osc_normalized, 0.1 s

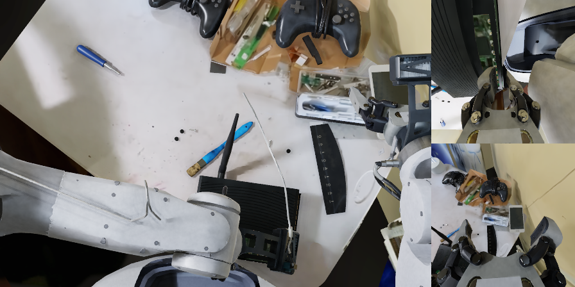R 461 -240 215, 83 12 -55, 14 -99 0, 126. L 191 -16 32, -7 -14 -99, -100 7 6, 17. Camera 164 1 986, 23 2 -97, 10 -99 0

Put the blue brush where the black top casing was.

[0.000, 0.000, 0.000, 0.000, 0.000, 0.000, -1.00, 0.068, 0.038, 0.092, -0.023, 0.005, 0.042, 0.65]
